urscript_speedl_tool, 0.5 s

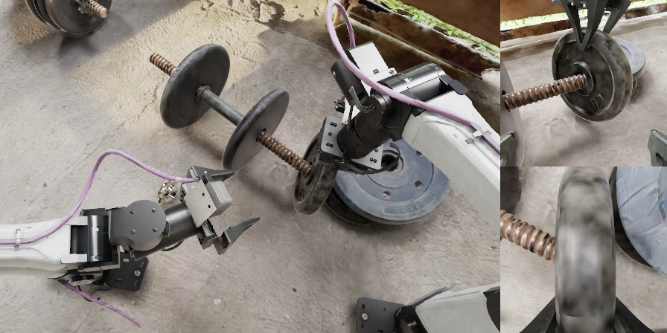R 148 590 247, -21 98 4, 94 22 -25, 30. L -15 586 176, 86 25 45, 46 0 -89, 89. Camera 758, 1 93 37, 100 -1 0

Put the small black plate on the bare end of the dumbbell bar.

speedl(in_tool([0.008, -0.016, 0.003, -0.17, 0.05, 0.16]), a=5) # right
rq_move(255) # right
speedl(in_tool([0.000, 0.000, 0.000, 0.00, 0.00, 0.00]), a=5) # left
rq_move(0) # left
